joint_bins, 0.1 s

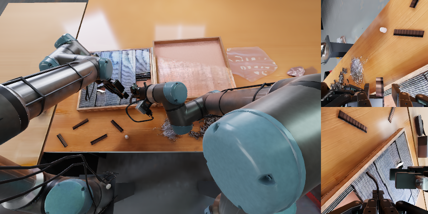R joints 116 -67 129 -192 -68 66, 427 156 99, 37 60 -71, 37 61 70, 4. L joints 80 -76 116 -109 -131 30, 412 199 120, -37 -60 -71, 37 60 -71, 42. Camera 48 24 787, 42 1 -91, -1 -100 -2

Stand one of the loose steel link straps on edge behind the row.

128 128 128 128 128 128 0 127 127 130 127 130 122 122
